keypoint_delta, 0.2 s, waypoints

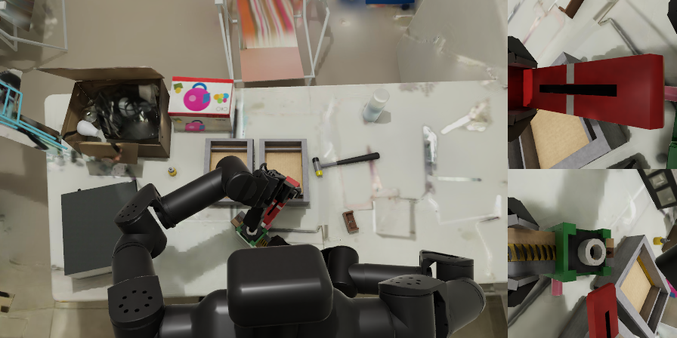R 27 1255 180, -50 71 50, 70 0 71, 50. L 93 1188 358, 42 86 29, -77 17 61, 46. Camera 1308, -1 94 33, 100 1 0

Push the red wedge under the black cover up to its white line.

R500500500530500529471501470 L515516494525491486453511538
